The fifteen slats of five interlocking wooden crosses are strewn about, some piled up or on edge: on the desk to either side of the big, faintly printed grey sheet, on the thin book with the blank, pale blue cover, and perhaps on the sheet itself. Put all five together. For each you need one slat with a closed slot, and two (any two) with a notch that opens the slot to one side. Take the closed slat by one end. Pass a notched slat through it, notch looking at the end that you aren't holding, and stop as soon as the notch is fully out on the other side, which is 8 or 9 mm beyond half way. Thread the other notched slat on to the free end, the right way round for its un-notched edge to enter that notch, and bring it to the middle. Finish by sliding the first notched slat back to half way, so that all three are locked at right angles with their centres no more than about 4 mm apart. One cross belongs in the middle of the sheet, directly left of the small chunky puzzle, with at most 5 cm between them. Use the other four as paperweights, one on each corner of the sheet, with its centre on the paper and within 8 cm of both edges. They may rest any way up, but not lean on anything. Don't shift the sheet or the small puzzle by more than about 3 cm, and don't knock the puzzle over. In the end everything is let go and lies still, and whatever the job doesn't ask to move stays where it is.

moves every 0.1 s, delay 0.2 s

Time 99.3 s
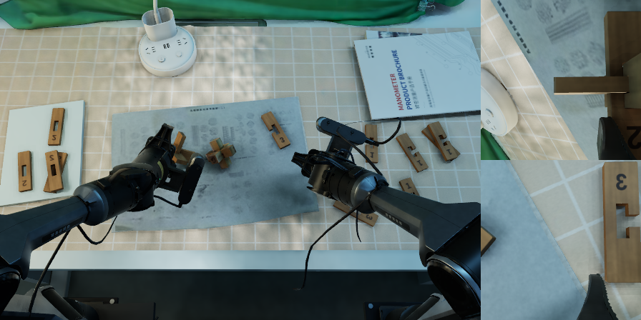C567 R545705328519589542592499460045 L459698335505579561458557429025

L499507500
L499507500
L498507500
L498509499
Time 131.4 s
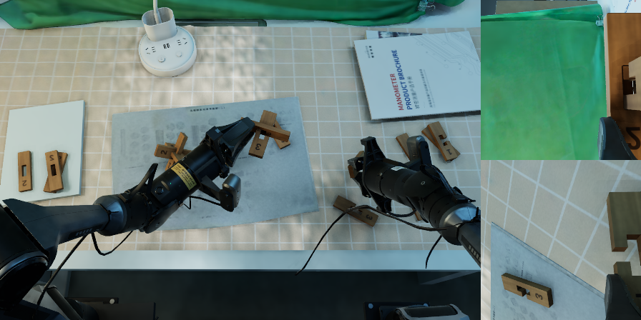C567 R555699326476581553524558422024 L503668333576505565496600497024

R476467495489524535490
R474466494488523536490
R474463493487522536490
R474460493486521537490
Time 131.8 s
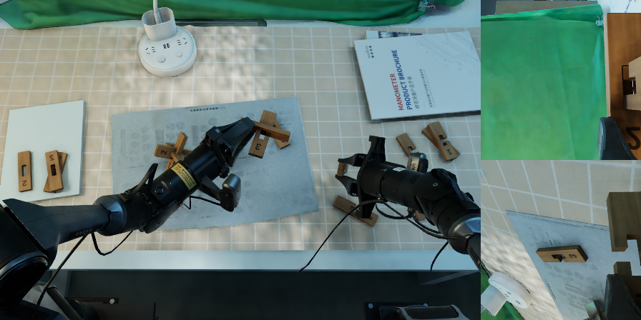C567 R544690322457575550476544414024 L503668333576505565496600497024

R475459494486518535490
R475458496487516533490
R472461504489512527490
R470463510491510522490
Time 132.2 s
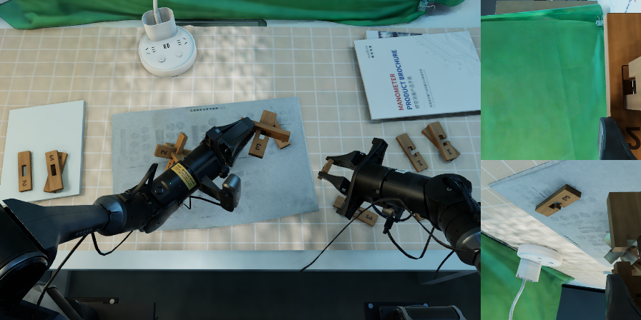C567 R534678318439563548448514416024 L503668333576505565496600497024

R472471514495507514490
R476481516497505508490
R487491514498505503490
R495496511499504501490
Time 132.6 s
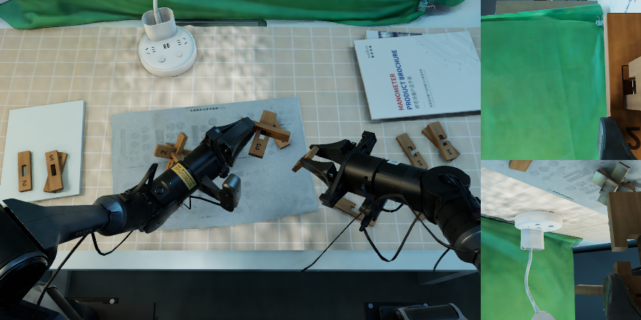C567 R526669320431554548442498419024 L503668333576505565496600497024

R500498508500504500490
R502498507500503500490
R502498507500503500490
R502498506500503500490
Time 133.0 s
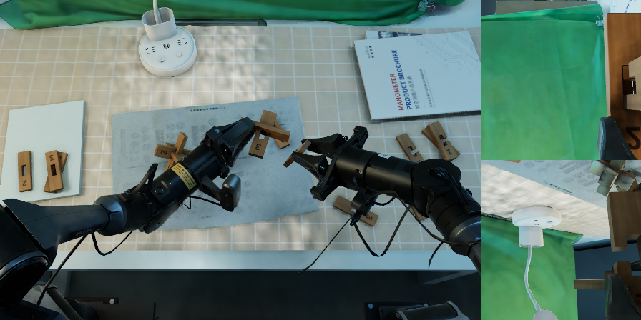C567 R523668322431554548441496419024 L503668333576505565496600497024

R502499505501503500490
R501499503
hold
hold
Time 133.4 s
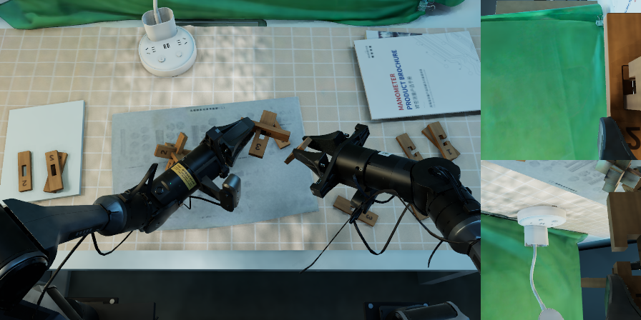C567 R523667324432554550439496421024 L503668333576505565496600497024

hold
hold
R498498501
R497497502500498499490
R496495503
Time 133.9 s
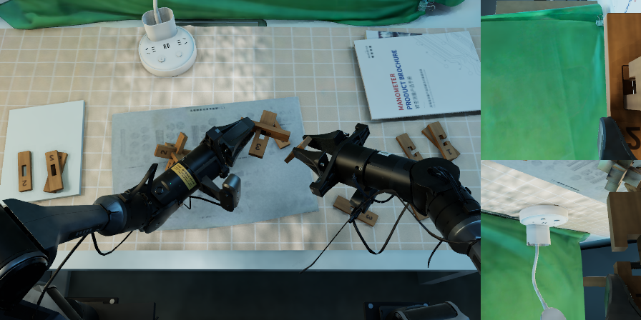C567 R523667324432554550439496421025 L503668333576505565496600497024

R495495502500497498490
R494498501500497498490
R494499502
R494500503
